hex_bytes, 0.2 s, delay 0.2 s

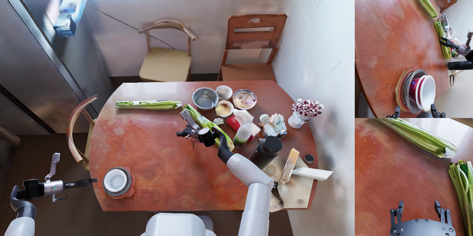R 11 1182 585, -46 71 54, 78 3 63, 70. L -454 1120 263, 76 58 28, 60 -80 1, 70. Camera 1241, -2 87 49, 100 2 0

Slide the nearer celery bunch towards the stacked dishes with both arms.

7829D277377278075B00880080080080080080000E
